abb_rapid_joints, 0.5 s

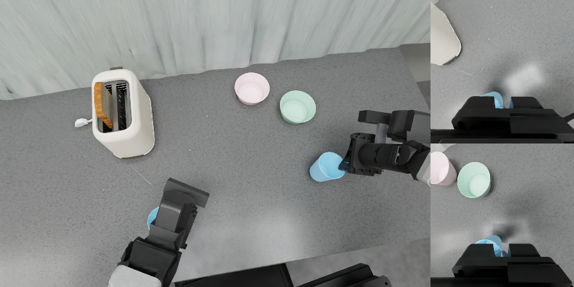R joints -30 103 53 -20 -11 -5, 291 -389 90, 37 1 -93, -35 -92 -15, 3. L joints -35 101 48 -15 -5 5, 273 89 88, 36 -14 -92, -60 -79 -12, 4. Camera 249 -12 732, 31 -9 -95, -28 -96 0
T_ROB_R: MoveAbsJ [-29.8,103.4,52.7,-20.3,-10.7,-5.5], vmax, fine, tool0;
T_ROB_R: g_MoveTo 3.0;
T_ROB_L: MoveAbsJ [-34.7,101.0,48.5,-15.1,-5.4,5.0], vmax, fine, tool0;
T_ROB_L: g_MoveTo 3.7;

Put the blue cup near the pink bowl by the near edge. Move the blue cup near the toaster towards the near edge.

T_ROB_R: MoveAbsJ [-34.7,103.6,50.1,-15.0,-12.9,-10.6], vmax, fine, tool0;
T_ROB_R: g_MoveTo 0.0;
T_ROB_L: MoveAbsJ [-35.3,102.2,45.5,-8.6,-5.6,4.7], vmax, fine, tool0;
T_ROB_L: g_MoveTo 0.0;
